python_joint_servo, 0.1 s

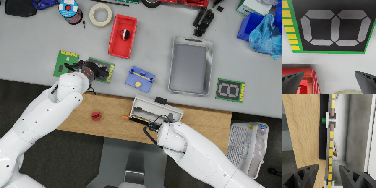R joints 44 -59 -43 -115 81 57 35, 335 -92 47, 0 0 -100, 99 -17 0, 22. L joints -20 -34 22 -94 43 -44 -42, 583 250 71, 50 -6 -87, 12 99 -1, 59. Camera 419 25 1004, 6 1 -100, 15 -99 0
right.servo_j([0.772, -1.022, -0.752, -2.006, 1.412, 0.987, 0.603])
right.gripper.move(0.022)
left.servo_j([-0.349, -0.601, 0.390, -1.635, 0.755, -0.766, -0.740])
left.gripper.move(0.059)

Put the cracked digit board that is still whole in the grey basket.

right.servo_j([0.772, -1.018, -0.753, -2.006, 1.407, 0.990, 0.601])
left.servo_j([-0.347, -0.603, 0.392, -1.641, 0.755, -0.757, -0.743])
left.gripper.move(0.060)
